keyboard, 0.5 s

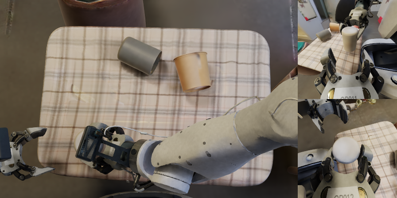R -139 1044 158, -80 55 26, 31 0 95, 74. L -230 1040 146, 97 11 23, 23 0 -97, 86. Camera 1163, 0 97 25, 100 0 0

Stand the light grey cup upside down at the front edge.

R> f14 s2 x2 L> x1
